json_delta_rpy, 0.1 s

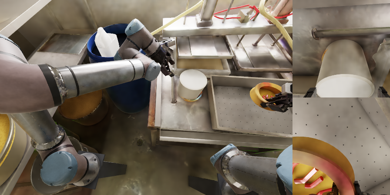R 404 -491 152, 26 33 -91, -78 63 0, 24. L 549 -42 192, 0 -64 -76, 100 1 0, 88. Camera 54 2 703, 50 14 -86, 15 -99 -7

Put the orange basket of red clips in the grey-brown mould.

{"right": {"position": {"x": 4.2, "y": -21.5, "z": -8.0}, "rotation": {"roll": 0.0, "pitch": 0.0, "yaw": 0.4}, "grip": 0.00}}
